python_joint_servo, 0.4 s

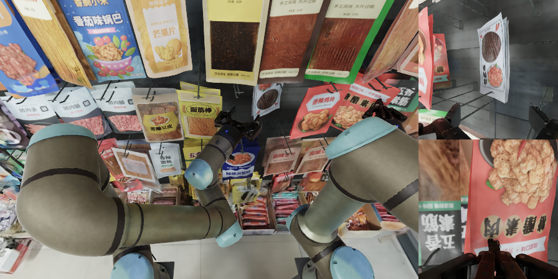R joints 25 -93 141 -233 -41 4, 478 -534 1207, 97 -26 4, 26 97 0, 0. L joints 21 -89 134 -224 -54 0, 453 -57 1209, 84 -54 -2, 54 84 0, 87. Camera -113 68 1718, 66 1 -75, -2 -100 -3
right.servo_j([0.439, -1.618, 2.463, -4.065, -0.710, 0.066])
right.gripper.move(0.000)
left.servo_j([0.375, -1.546, 2.330, -3.913, -0.950, 0.000])
left.gripper.move(0.087)

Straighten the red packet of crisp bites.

right.servo_j([0.479, -1.543, 2.387, -4.065, -0.750, 0.062])
left.servo_j([0.528, -1.222, 2.025, -4.058, -1.100, 0.063])
left.gripper.move(0.088)
